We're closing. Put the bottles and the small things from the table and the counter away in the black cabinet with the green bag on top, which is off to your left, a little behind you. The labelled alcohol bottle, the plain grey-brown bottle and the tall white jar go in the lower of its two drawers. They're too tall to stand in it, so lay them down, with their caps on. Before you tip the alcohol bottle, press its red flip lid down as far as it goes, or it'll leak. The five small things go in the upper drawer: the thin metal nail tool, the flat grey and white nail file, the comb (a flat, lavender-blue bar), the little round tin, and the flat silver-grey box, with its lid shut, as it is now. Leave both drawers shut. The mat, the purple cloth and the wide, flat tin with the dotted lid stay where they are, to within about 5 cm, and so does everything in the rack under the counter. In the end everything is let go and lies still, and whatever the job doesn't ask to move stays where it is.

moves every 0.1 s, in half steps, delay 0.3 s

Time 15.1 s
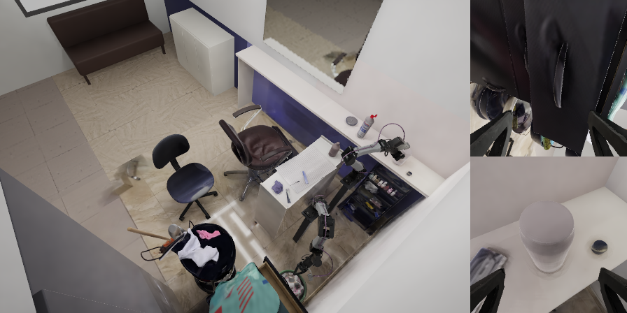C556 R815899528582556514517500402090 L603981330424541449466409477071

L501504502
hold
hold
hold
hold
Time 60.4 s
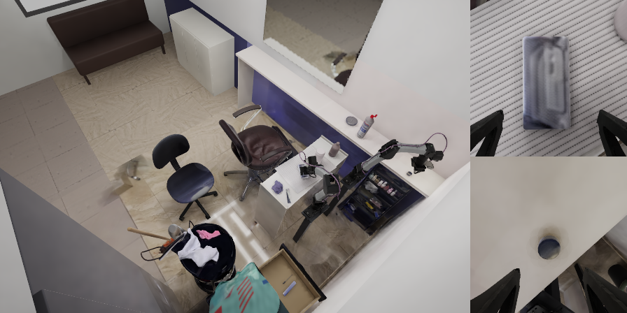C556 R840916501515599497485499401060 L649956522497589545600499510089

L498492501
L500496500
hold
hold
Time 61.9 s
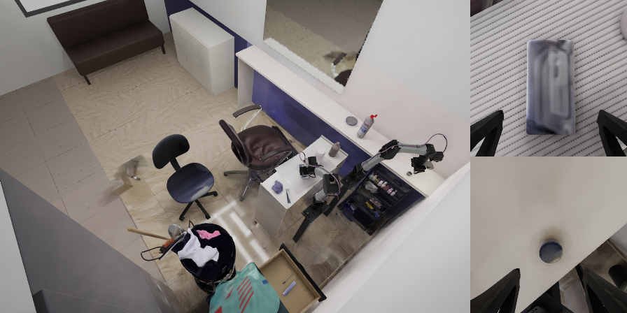C556 R841919501512599498485500401060 L648958524494588547599501511089

R501548502 L495536536
R509530500 L496522529
R509518500 L497516521
R508508498 L498512514
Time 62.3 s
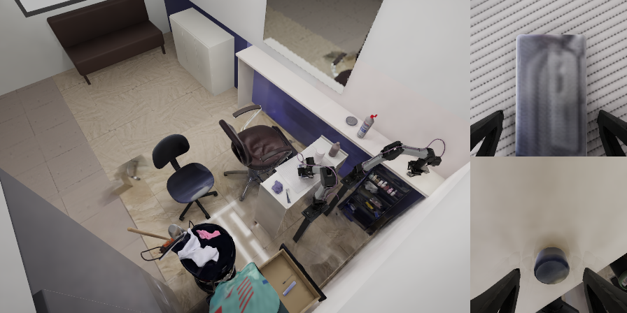C556 R839930501501600500485500401060 L647968528495589544599501511089

R504504500 L500508509
L500508504
L499508503
L498510501
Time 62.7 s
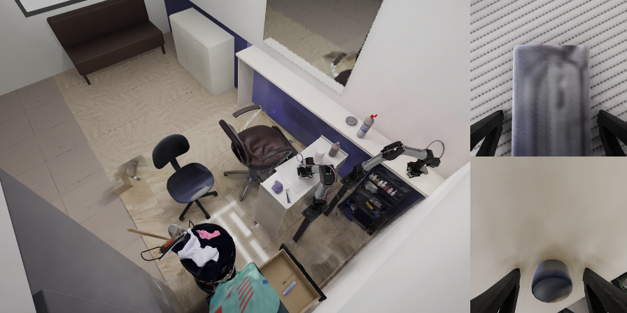C556 R840933501502600500485500401060 L647970531494588547599501511089

L498508501
L499504503
hold
L500498504
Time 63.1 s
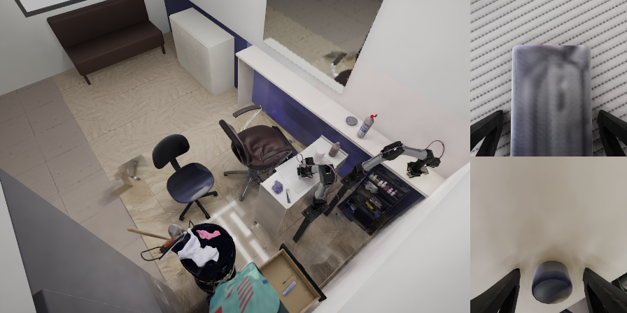C556 R840933501502600500485500401060 L647970531494588546599501511089

L500498504
hold
R498500501500500500460 L501498502500502500460
R498502501500500500460 L501498502500502500460
R498502501500500500460 L502500499500502500460
R498500501500500500468 L500498500500500500460
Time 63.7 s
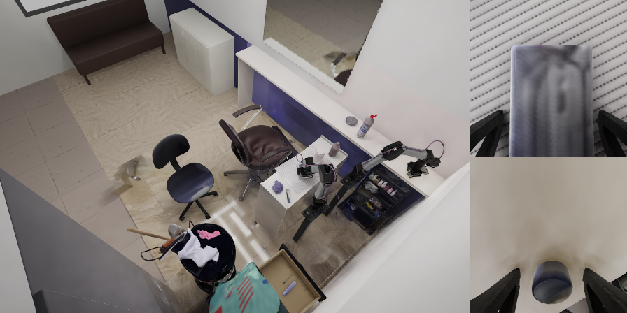C556 R840933501502600500485500401051 L647971531494589546599501511080

R498500501500500500468 L500498500500500500460
R498500501500500500468 L500498500500500500460
hold
hold
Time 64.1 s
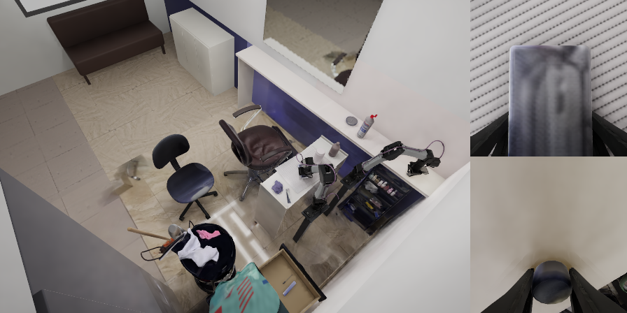C556 R840933501502600500485500401033 L647971531495589546599501510066

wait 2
R498488501499500498490 L500488500
R500476500499500494490 L500476500
R486452518497496488490 L485444492498494501490
R473426537497490484490 L470416483498490501490
R443414576497476484490 L430404460496476502490
R419416605497466488490 L398416433490466502490
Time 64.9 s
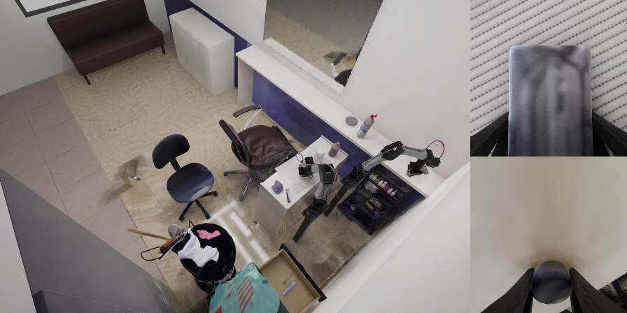C556 R840933501503600500485500401033 L647970531495589545599501510066

R391440622497456495490 L378450396480456500490
R382460624497452499490 L373472376475452499490
R370476614498450501490 L379484365474450497490
R369480606500448500490 L383484365476450496490
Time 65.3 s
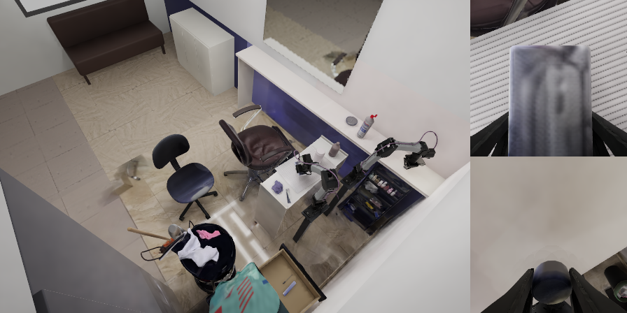C556 R829921518510600500503500400033 L631954525486589544596501528066

R362488596502446499490 L391484361479450497490
R358492589504442498490 L396484359480450496490
R351498577504438500490 L404486353482450495490
R347502570505434502490 L410486350482450495490
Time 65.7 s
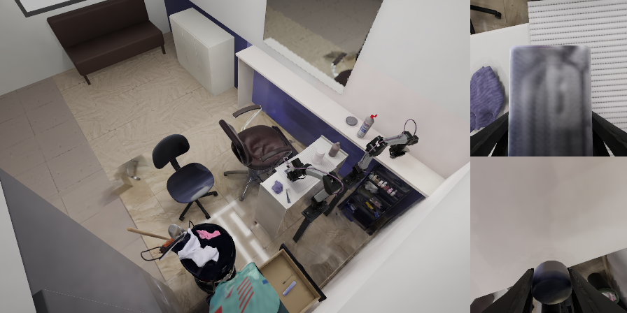C556 R806920538508600503535500406033 L610952504478594527583503556066

R342504559506428504490 L420488348485450492490
R340506549508424503490 L425492345487450491490
R342502535507420506490 L433498344488452488490
R344500525508418507490 L441500342490452489490
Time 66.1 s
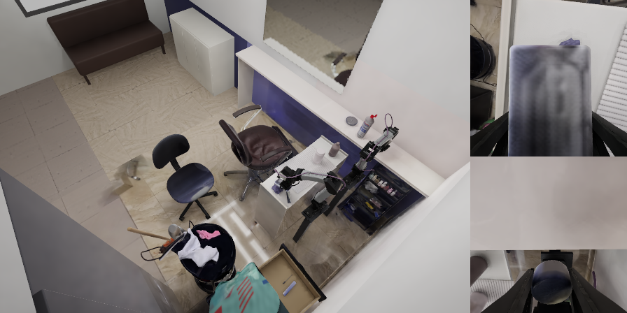C556 R783921550505600507566502425033 L594950484474595514564506577066

R348492514506418508490 L447498341493454490490
R349490507504416509490 L451496340495456494490
R347484499502416510490 L457498337497458495490
R347478495501416511490 L461498337498458496490
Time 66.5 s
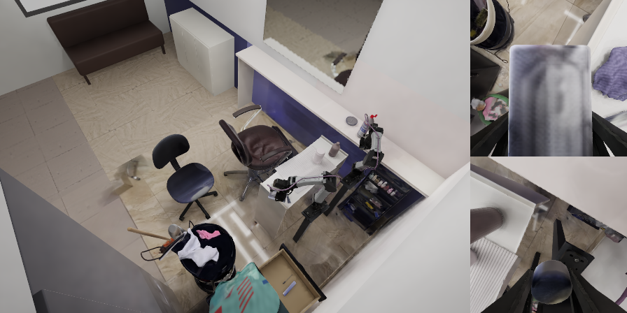C556 R756922556498599511595506468033 L581949457475597502537508593066

R343472490500416509490 L470500337502460499490
R336466491502418508490 L477502338503462501490
R330470482503420507490 L486504339504464505490
R326476478505424506490 L487506340505464506490
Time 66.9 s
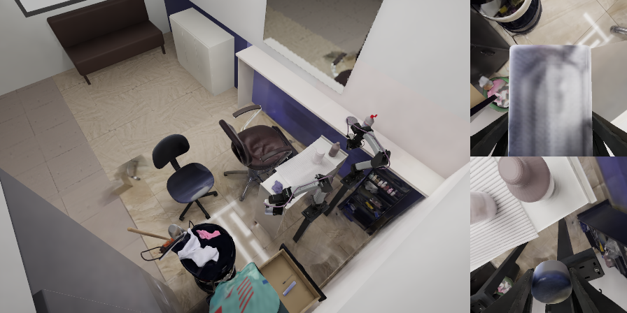C556 R730922554489599505597510521033 L572948429476597494510509599066

R325488472506428504490 L493506340504466509490
R324496468506432504490 L495506339504466514490
R328516464508438503490 L501510338501468517490
R329530461510440502490 L506514338500468520490
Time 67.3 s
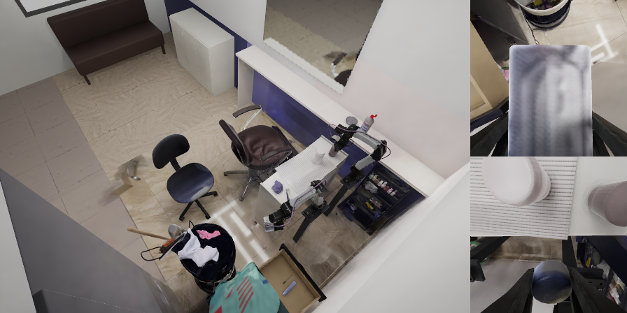C556 R699920548489599496571511569033 L569948396477597488483508598066

R339552459512446501490 L510524338499468521490
R343566461514448502490 L513532339498468523490
R359590469516454501490 L514552346498472523490
R367606476517458503490 L514568352496474524490
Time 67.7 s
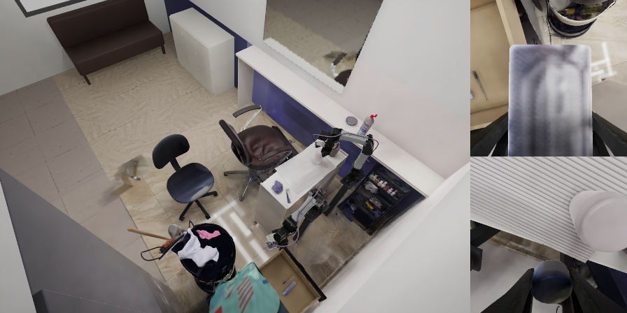C556 R676925539494599492547510588033 L572950372474595483464506593066

R390626488515468504490 L507598378495478522490
R405636496514474507490 L501620398495482522490
R430624506513482509490 L488630433495490518490
R450616510511488510490 L483632455494494516490
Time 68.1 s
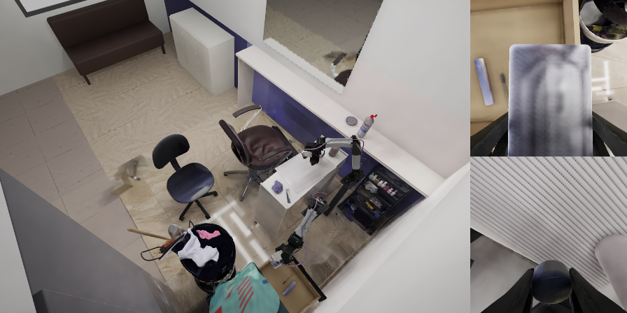C556 R658943531501600494525506597033 L577960347470593477448504585066

R464586513509494509490 L478608473493498514490
R467562514507496510490 L481588483493498514490
R470536512507496510490 L483566492494498511490
R476524509506498508490 L485552496498498510490
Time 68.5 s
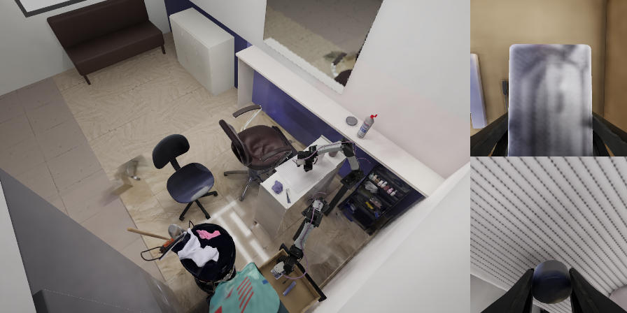C556 R651963529502600497516503599033 L579982337468591475443502582066

R482516509507498506490 L489538501499498507490
R486512509505498502490 L492530502501498506490
R490512507 L493518503501498506490
R492510506 L493514503501498506490
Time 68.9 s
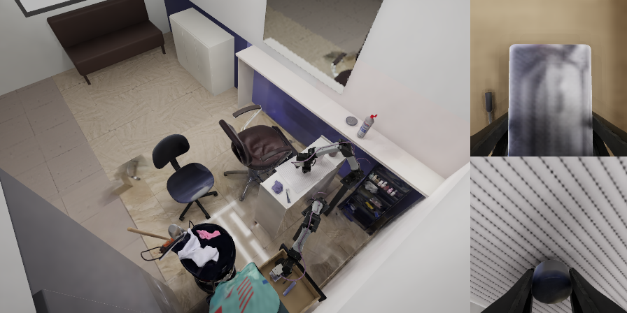C556 R649968530499600497516503599033 L578992335465590473443502582066

R492510506 L494514505
R492508506 L495514509
R492506506 L496516511
R489500505 L496516511
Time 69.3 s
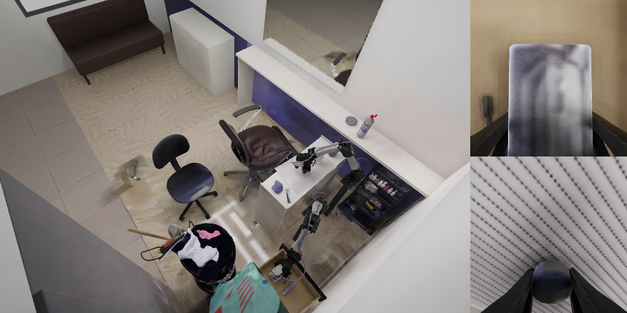C556 R648969530498600498516502599033 L577993334464589472442503582066

R488496503 L498516510
R490494502 L502514508
R494496501 L501508506
hold
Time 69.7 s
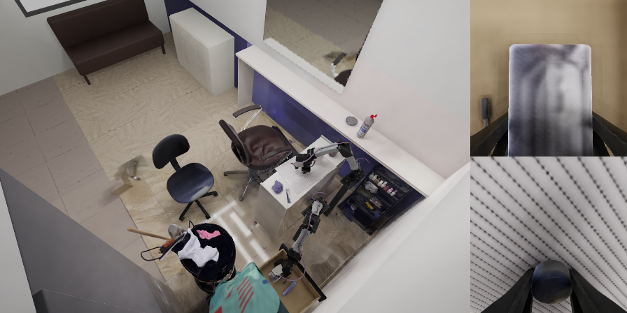C556 R648971531499600499515501599033 L577994335463589472442502581066

hold
hold
hold
hold
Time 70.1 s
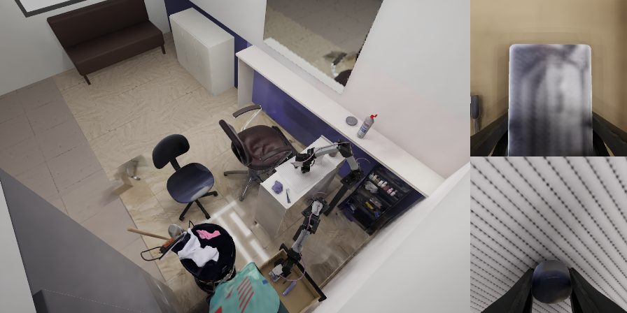C556 R647970531498600500515500599033 L577996336463589473442500581066

R502500499500500500516 L501496497500502500516
R502498499500500500516 L499494498500502500516
R502486499500500500514 L498482496500502500514
R502474499 L495470494
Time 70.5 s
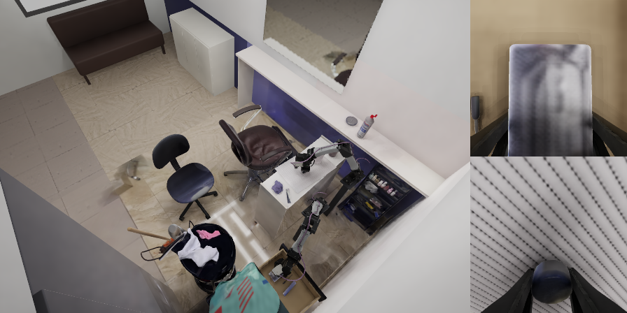C556 R647970531498600500515500599033 L577996336463589473442500581066

R502448499 L500442496
R503424501 L503412496
R507384510504504509540 L512366512498502496500
R514352520509508515540 L520326524496504497500
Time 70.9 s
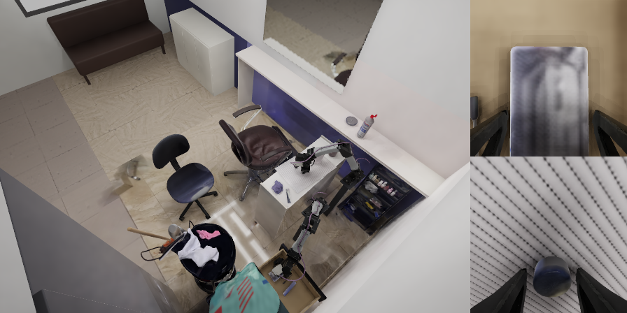C556 R647969531498600500515500599047 L577995336462589474442500581080

R528322546517516527523 L531318561498508490500
R537312569524524537500 L540334594502512481500
R561326593529534539500 L543382639509520472480
R584348608531542538500 L538420670513526463480
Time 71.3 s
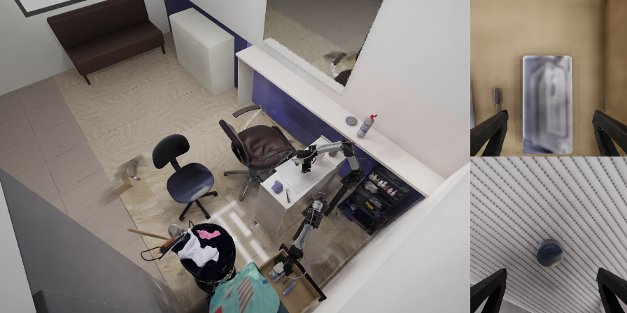C556 R647956532495600502515499599087 L578979337462589473442500582080

R606376612533548533500 L530454691514534458489
R614390610535552532500 L528470695511538457500
R621400607536554534500 L528478692507542459500
R625402607539556537500 L528480686504542463500
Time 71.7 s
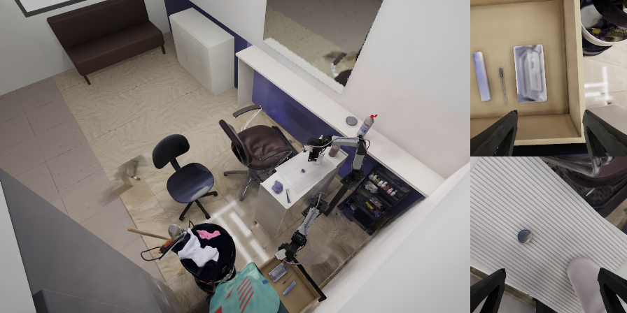C556 R657926546474595520533489594089 L580958360468593480453503588061

R635410600541560536500 L530482681502544466500
R642416595543562535500 L533484679499546470500
R652426583542564533500 L541484677498548472500
R658432578544568532500 L546484673496548478500
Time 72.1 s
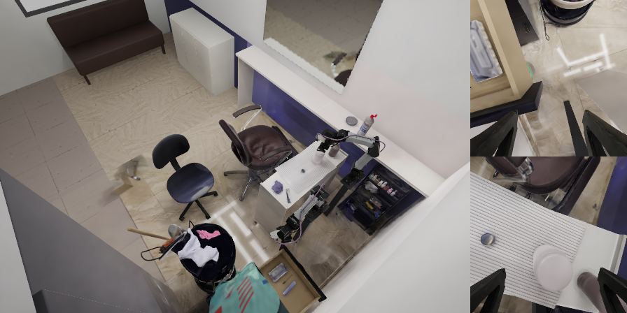C556 R675913560469586540555482582089 L580956387478597489473505596061

R666440566546570532500 L555486669496548482500
R670444557547572529500 L560488666495548485500
R675450544550576527500 L569490660497550488500
R676452536552580526500 L574492657496550491500
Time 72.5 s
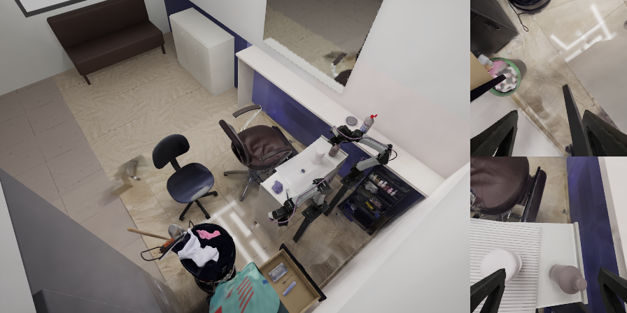C556 R700903571475572565580477556089 L582955418485599494504506600061

R677454529557582526500 L584494651497552495500
R678450527561584527500 L589494648499552498500
R669442526567582524500 L595496641503554501500
R659430529571576520500 L598496637506554504500
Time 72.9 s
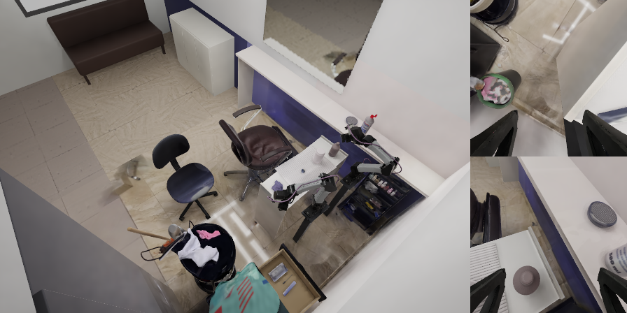C556 R729899577498555584596478516089 L589955447486599499536506593061

R619430528564556514500 L603498635509554505500
R588428523560540509500 L603500635514554507500
R541436516546518505500 L602498633519554509500
R516448510535506504500 L602498631523552511500
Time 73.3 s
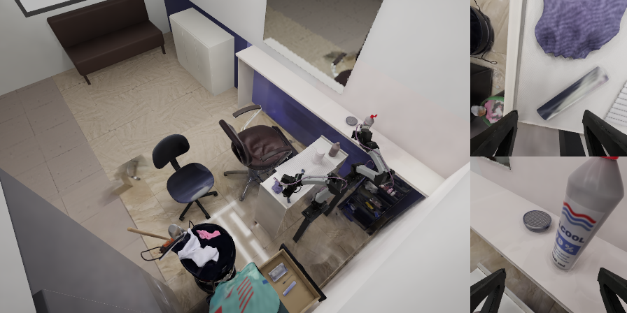C556 R757895579535534587594488467089 L604955474485599507567505574061

R504460505526502503500 L605494630527550511500
R503472501520500504500 L606492631532550512500
R502478499517500503500 L607490624533546509500
R504480498514500502500 L609492619532542507500
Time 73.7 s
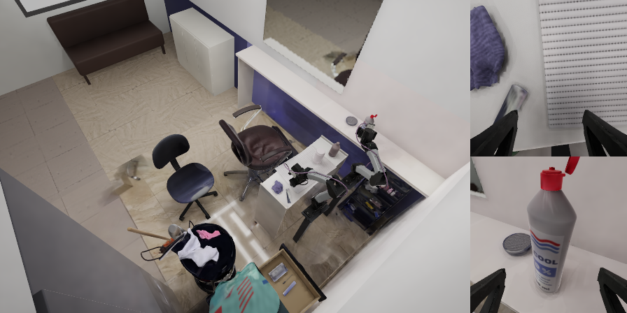C556 R765890582545521587589495455089 L622956496487597521589502545061

R502484499512500503500 L587494592527530505500
R502488499510500502500 L563494568521520503500
R498494501 L526492536515508504500
L504494518508500503500
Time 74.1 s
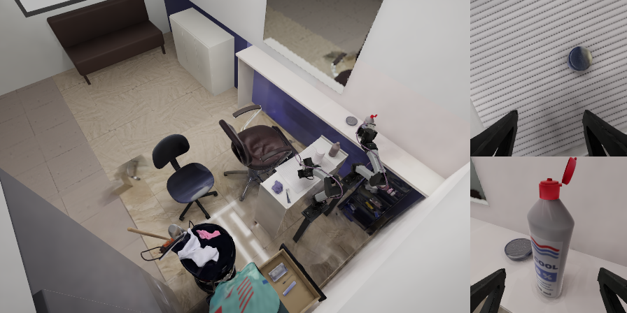C556 R765888582545517588589499454089 L645956518495591540599500513061

L495496504
L495498498
L496500495
L496500495
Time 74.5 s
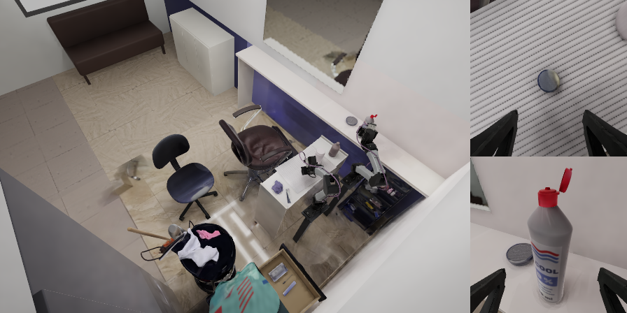C556 R765887582545514588589500455089 L648955523496589546600499510061

L496500495
L496500495
L496500497
hold
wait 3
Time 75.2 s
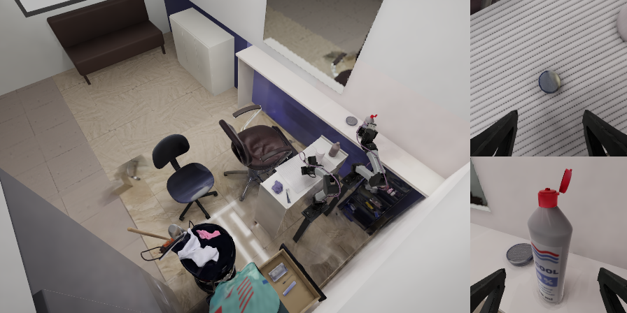C556 R765886582545514588589500455089 L648955523496589546599499510061

hold
hold
hold
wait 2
L501506506
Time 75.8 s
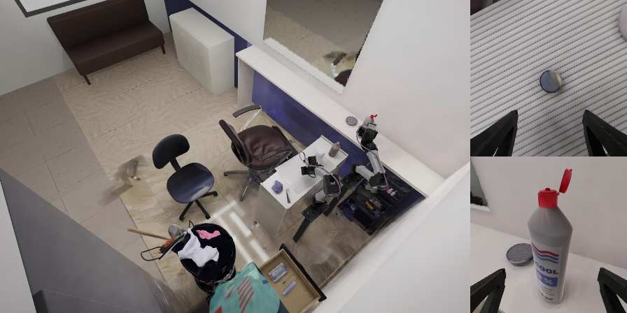C556 R765886582545514588589500455089 L648955523495589546599500511061

L499514512
L497534526
L494554538
L494562545
L493558547
L493544547510500502500
